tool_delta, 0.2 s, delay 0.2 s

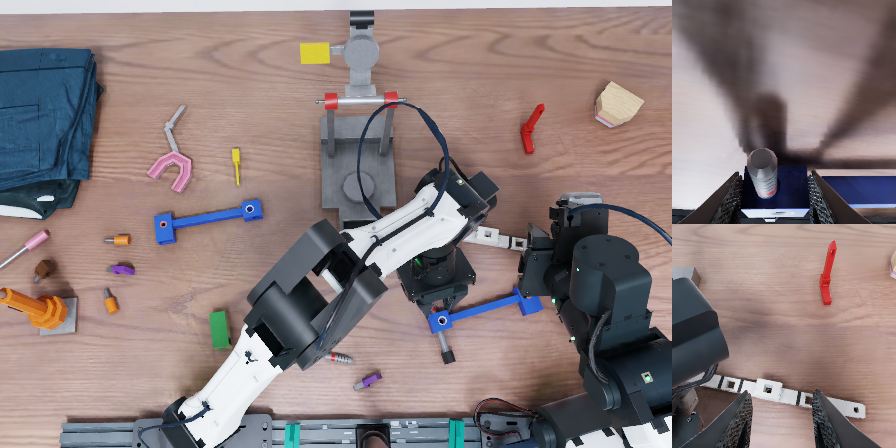R 266 692 236, -3 58 82, 100 0 4, 29. L 153 869 169, 13 87 -47, 96 0 28, 31. Camera 891, 0 94 33, 100 0 0

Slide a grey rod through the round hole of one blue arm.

R501502499499501500501 L500498503500500499492
